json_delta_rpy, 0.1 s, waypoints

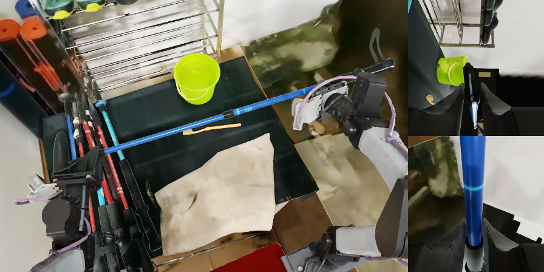R 397 -479 149, 85 5 -52, 52 -4 85, 19. L 446 157 154, 95 -29 -4, 4 0 100, 20. Camera 68 17 886, 39 -16 -91, -39 -92 0

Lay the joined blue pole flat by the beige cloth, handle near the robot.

{"right": {"position": {"x": 0.0, "y": -0.7, "z": 0.7}, "rotation": {"roll": 0.0, "pitch": -0.1, "yaw": -0.6}, "grip": 0.00}, "left": {"position": {"x": 1.3, "y": -50.8, "z": 3.2}, "rotation": {"roll": -0.4, "pitch": -0.8, "yaw": 1.0}, "grip": 0.00}}
